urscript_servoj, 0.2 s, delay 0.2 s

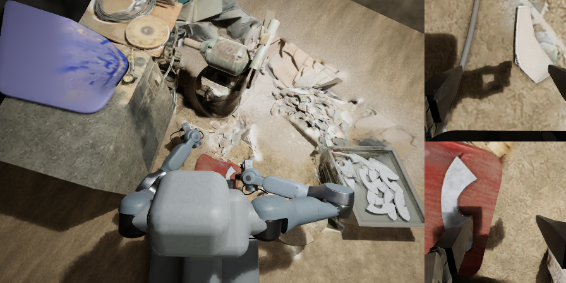R joints -38 23 -52 127 109 -14 63, 205 -222 153, 14 -1 -99, -1 -100 1, 68. L joints 46 -79 6 -74 -76 20 -69, 510 145 69, 38 21 -90, 52 -85 2, 85. Camera 40 -45 1421, 30 1 -96, 2 -100 -1
servoj([-0.6662, 0.4095, -0.9030, 2.2142, 1.8944, -0.2361, 1.1061]) # right
rq_move(83) # right
servoj([0.7984, -1.3807, 0.1123, -1.2936, -1.3336, 0.3428, -1.1980]) # left
rq_move(41) # left

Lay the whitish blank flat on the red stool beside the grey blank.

servoj([-0.6455, 0.3492, -0.8832, 2.2255, 1.9194, -0.2690, 1.0647]) # right
rq_move(84) # right
servoj([0.6546, -1.4060, 0.1143, -1.1432, -1.4783, 0.3838, -1.2236]) # left
rq_move(42) # left
